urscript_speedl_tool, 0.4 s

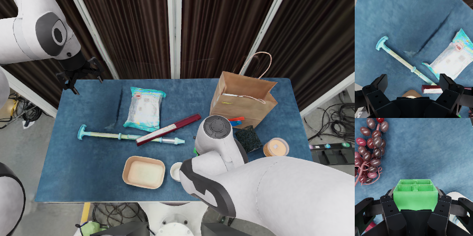R 99 789 188, 0 100 2, -43 2 -90, 59. L -328 614 403, 7 98 -19, 81 5 58, 85. Camera 872, 0 91 41, 100 1 0

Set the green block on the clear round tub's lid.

speedl(in_tool([0.001, 0.001, 0.000, 0.00, 0.00, 0.00]), a=5) # right
rq_move(165) # right
speedl(in_tool([0.000, 0.000, 0.000, 0.00, 0.00, 0.00]), a=5) # left
rq_move(0) # left
